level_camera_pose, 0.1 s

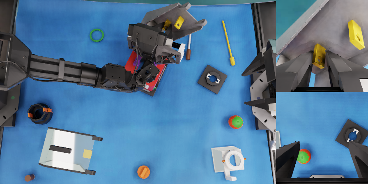R 272 564 139, -50 87 0, 0 0 100, 64. L 87 620 330, 41 25 88, 91 -18 -37, 15. Camera 790, 1 97 22, 100 -1 0
R568641285450587500500500600064 L522655332541525588591482463015

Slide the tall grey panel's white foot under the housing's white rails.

R568641285450587500500500600065 L521656333540525588591482463000
